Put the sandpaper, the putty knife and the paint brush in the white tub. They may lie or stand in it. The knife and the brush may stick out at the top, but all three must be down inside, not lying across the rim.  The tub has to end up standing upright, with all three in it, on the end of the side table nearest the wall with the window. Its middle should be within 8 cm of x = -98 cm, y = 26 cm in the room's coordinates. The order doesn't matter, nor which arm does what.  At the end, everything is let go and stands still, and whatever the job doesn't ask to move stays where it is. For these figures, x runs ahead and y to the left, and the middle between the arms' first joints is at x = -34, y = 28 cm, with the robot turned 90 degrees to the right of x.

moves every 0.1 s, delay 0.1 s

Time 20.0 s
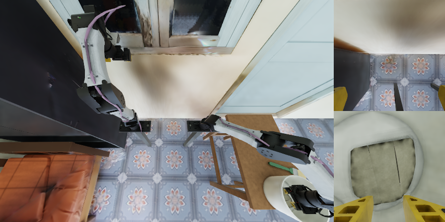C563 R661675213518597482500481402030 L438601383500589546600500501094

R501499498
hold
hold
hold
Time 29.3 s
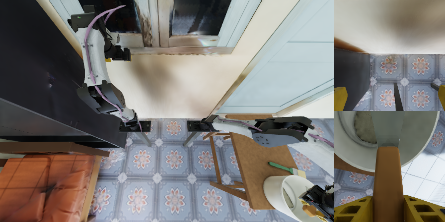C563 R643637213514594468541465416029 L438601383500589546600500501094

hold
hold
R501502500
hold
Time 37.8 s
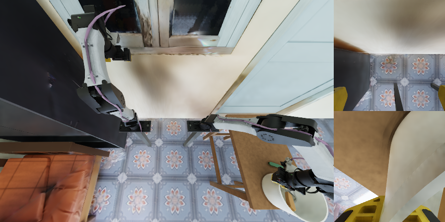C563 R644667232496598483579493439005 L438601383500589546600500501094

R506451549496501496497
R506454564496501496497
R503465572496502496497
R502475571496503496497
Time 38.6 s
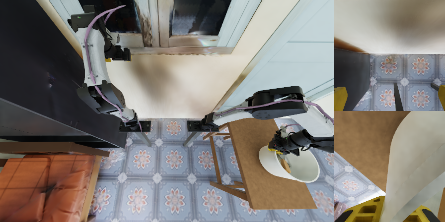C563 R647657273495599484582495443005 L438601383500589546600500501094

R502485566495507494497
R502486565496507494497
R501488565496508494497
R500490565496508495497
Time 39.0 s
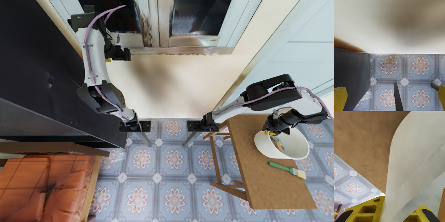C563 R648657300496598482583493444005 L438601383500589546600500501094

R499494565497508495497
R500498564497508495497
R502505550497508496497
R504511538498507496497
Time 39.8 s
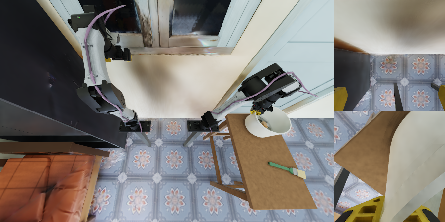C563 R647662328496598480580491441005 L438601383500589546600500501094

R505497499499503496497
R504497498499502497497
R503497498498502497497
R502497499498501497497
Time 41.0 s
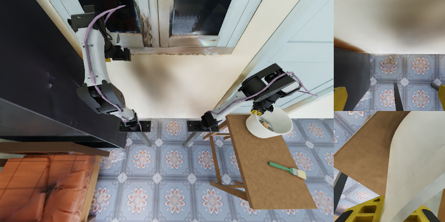C563 R648662328498598479578488439005 L438601383500589546600500501094

R501497500
R501497500
R501498500
R501498500
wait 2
R500503501
R500507502
R500515503
R500523504
R499527504
R497527502
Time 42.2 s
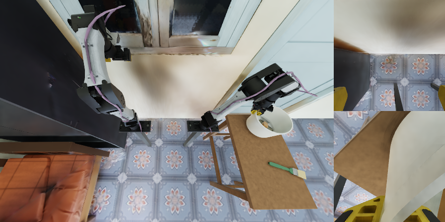C563 R649663328500598479578487439005 L438601383500589546600500501094

R498524501
R498521500
R498518500
R497516500
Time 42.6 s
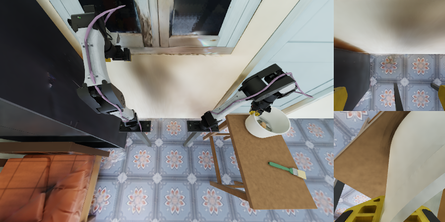C563 R649667329501598479578487440005 L438601383500589546600500501094

R495515500
R495515499
R494515499500501503537
R494514499500501503537
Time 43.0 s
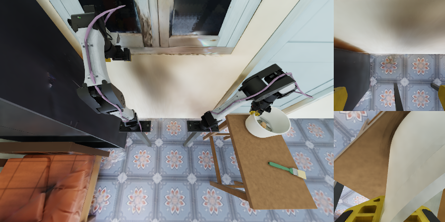C563 R650667329502598479578486439010 L438601383500589546600500501094

R494513500500501503525
R495510501500501503500
R496506501
R498502502
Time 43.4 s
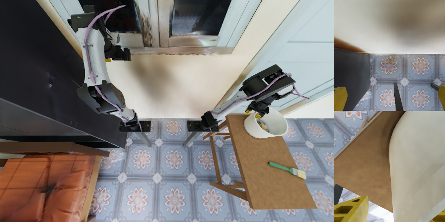C563 R649670328500598478578487439040 L438601383500589546600500501094

R498500502
R499500502
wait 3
R499495501
R499490501
R496472501503502499513
R495455502504504496513
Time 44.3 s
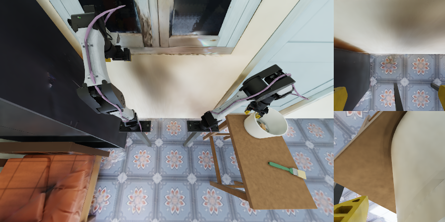C563 R648670328498598478578488439043 L438601383500589546600500501094

R499443492508510490508
R503436482511515486500
R514445461512522482500
R525457442512527481500
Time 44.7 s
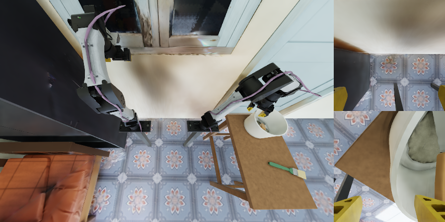C563 R648655324506599486569486429053 L438601383500589546600500501094

R533471430511529480500
R538478427509528478500
R541482426508526475500
R542484425507525473500
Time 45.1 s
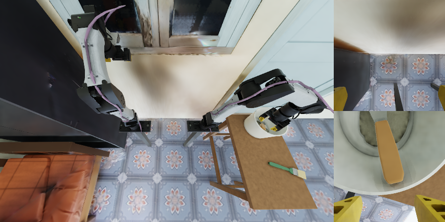C563 R653652302513599491543486411053 L438601383500589546600500501094

R544494425507525472500
R545505426507526472500
R547523431507527472500
R548535435507527472500
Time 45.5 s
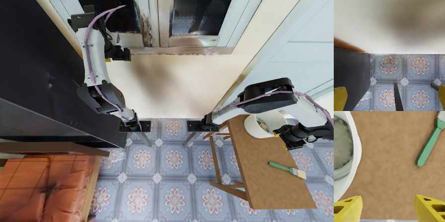C563 R662653278532594490511486402053 L438601383500589546600500501094

R548542439506528470500
R550541439504528468500
R546534448502524470500
R543526455500520472500
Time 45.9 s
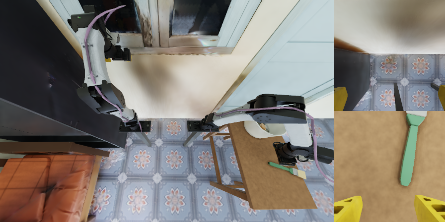C563 R669673261543589486480495402053 L438601383500589546600500501094

R536510469498513477500
R530498478497507482500
R523489484497504486500
R517486486497502489500
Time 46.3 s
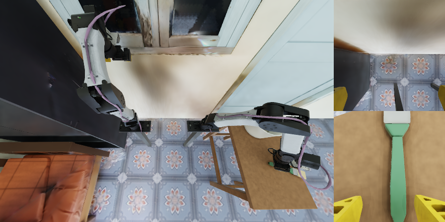C563 R676682255553583481467500406053 L438601383500589546600500501094

R513488488497502491500
R511489489497501493500
R509491490497501494500
R508491490498501494500
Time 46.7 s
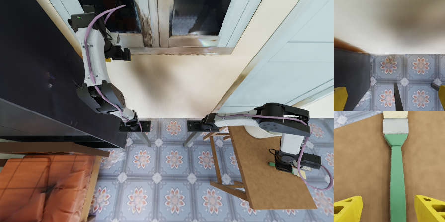C563 R678681254556580480466500406053 L438601383500589546600500501094

R507492491498501495500
R505494494499501496500
R504496497
R503498499
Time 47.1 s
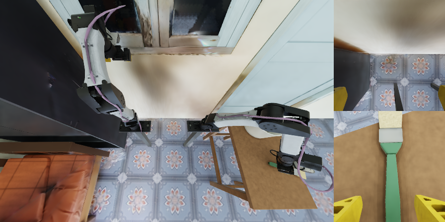C563 R679679251559578478465500406053 L438601383500589546600500501094

hold
hold
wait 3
R505503498
R508508496
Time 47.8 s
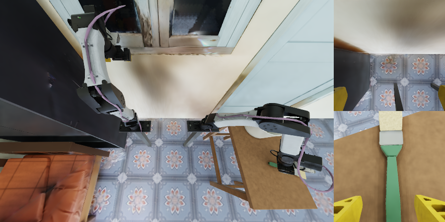C563 R680679251560577478465500406053 L438601383500589546600500501094

R512521494
R514531494
R512532496
R510527497
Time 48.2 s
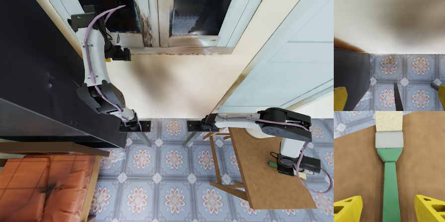C563 R684688249559578479465501406053 L438601383500589546600500501094

R508513498
R508504497
R503504500
R501504502
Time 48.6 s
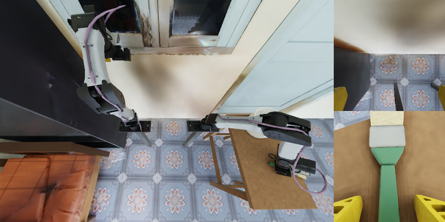C563 R686691248560577478465501406053 L438601383500589546600500501094

R500504502
R499504502
R499504502
R499504502
R498504502500500501460
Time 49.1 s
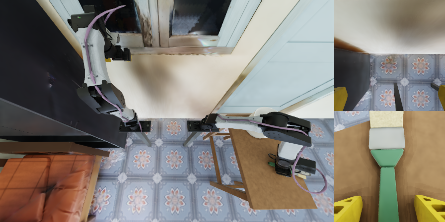C563 R686691248560577478465501406053 L438601383500589546600500501094

R498504501500500502460
R497504501500500502465
R497504502500500502482
R497504502500500502483
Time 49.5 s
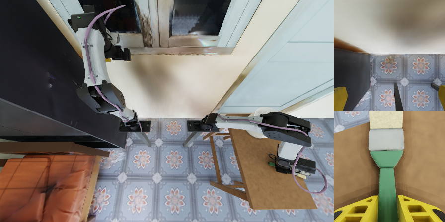C563 R686691247561576477465500406018 L438601383500589546600500501094

R497504502500500502483
R497500502
R497496502
R494480509500496505490
R490464515500493507490
R480445531499487512490
R474427542497481515490
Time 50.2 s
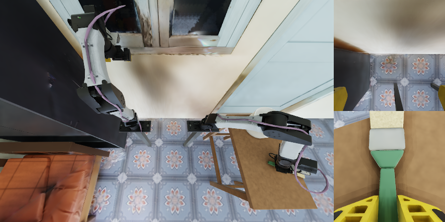C563 R683689251555581481468500405018 L438601383500589546600500501094

R472416551495477513490
R469416555494476512490
R466424556494477511490
R464431556494479511490
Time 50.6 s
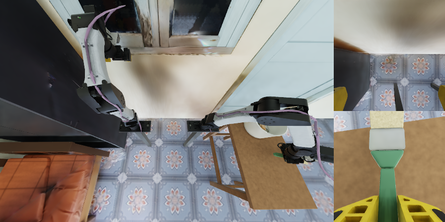C563 R678667265549586488487494401018 L438601383500589546600500501094

R462433556493479511490
R462431556492479510490
R459434557491478510490
R455439559490477511490
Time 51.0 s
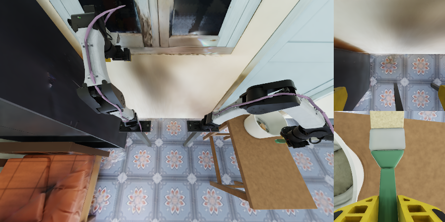C563 R669650283541591493509489401018 L438601383500589546600500501094

R456460553491478514490
R459478547492480517490
R469492530493486515490
R477498518494490513490
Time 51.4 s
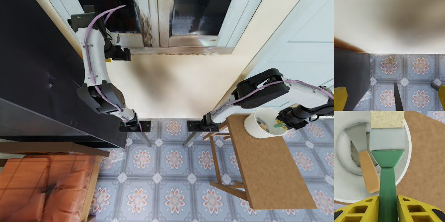C563 R658640303528596495536485408018 L438601383500589546600500501094

R486497506495494507490
R492495501497497503490
R495492499
R497491500
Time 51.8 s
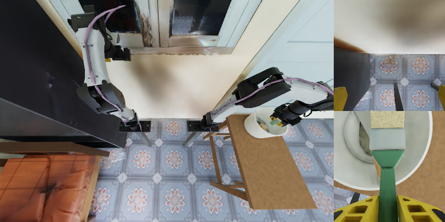C563 R655641305520598493540486409018 L438601383500589546600500501094

R498491500
R498490500
R499491500
R500491500
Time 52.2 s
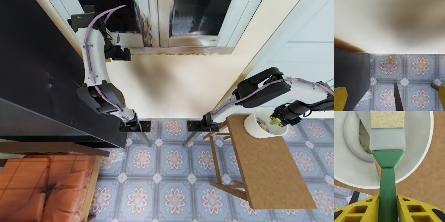C563 R655641305520598493541485410018 L438601383500589546600500501094

R500491501
R500492500
R500494500
R500498500
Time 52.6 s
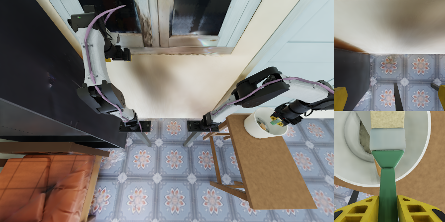C563 R655639305521597493541484410018 L438601383500589546600500501094

hold
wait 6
R501506505499498504490
R502510510498496506490
R508527521493492515490
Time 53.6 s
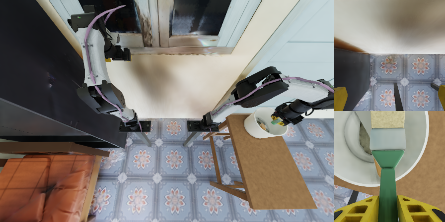C563 R655639306522597493542484411018 L438601383500589546600500501094

R514544529490488523490
R513554526488488525490
R505556518487490524490
R497540506489494517490
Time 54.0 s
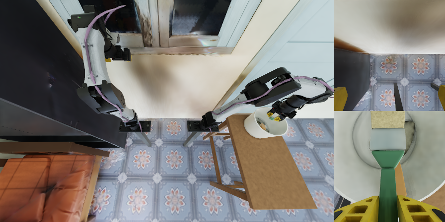C563 R661651316506599487556486418018 L438601383500589546600500501094

R497526500492496511490
R497515496495498507490
R497511497496499505490
R497510497497499505490
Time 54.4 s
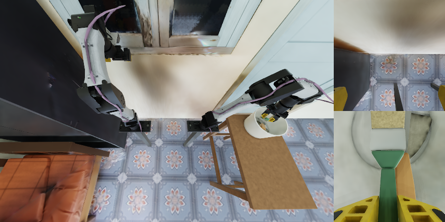C563 R661658317498598480560486422018 L438601383500589546600500501094

R497509498498499505490
R497509498498499505522
R497509499498499504522
R497508499498499504519
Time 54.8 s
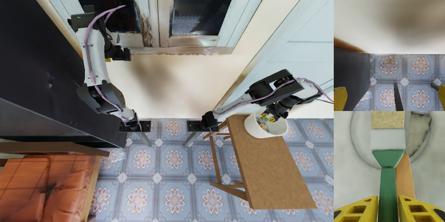C563 R661659317498598480561485422029 L438601383500589546600500501094

R497508499499499504500
R497508499499499504500
R497505499499500503500
R498501499
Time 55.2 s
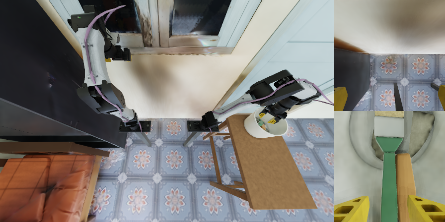C563 R660661317495598479562486422039 L438601383500589546600500501094

R498499499
hold
hold
hold
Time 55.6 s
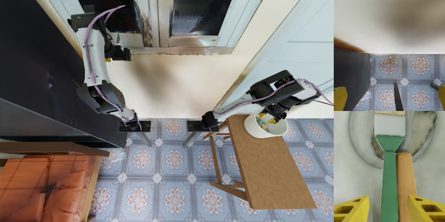C563 R660661316494597478562486423039 L438601383500589546600500501094

R499497500
R500494501
R501482502500500498500
R503471503501500496500
R500458503501500491540
R496446501501500486540
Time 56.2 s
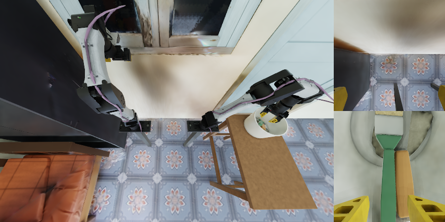C563 R661657317495597478562486423048 L438601383500589546600500501094

R492446500501500486538
R491452499501501487517
R492474498501501493509
R495491499
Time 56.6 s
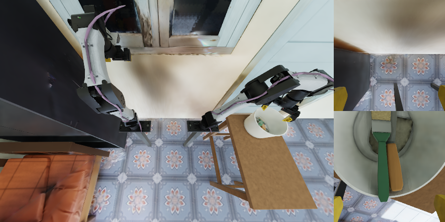C563 R660642317508597479560478423094 L438601383500589546600500501094

R497498499
R497498500
R498499500
R498498500
R499498500
